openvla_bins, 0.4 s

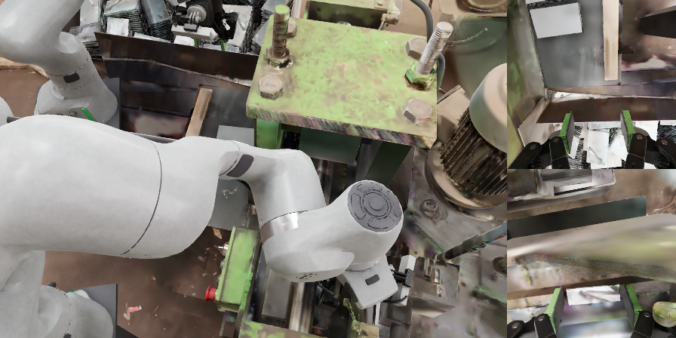R 147 211 810, 1 49 87, -33 83 -46, 72. L -105 -302 1029, 1 49 87, -98 -15 9, 59. Camera 974, 0 -49 -87

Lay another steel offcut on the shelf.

128 127 125 128 128 127 174 128 128 128 128 128 128 174
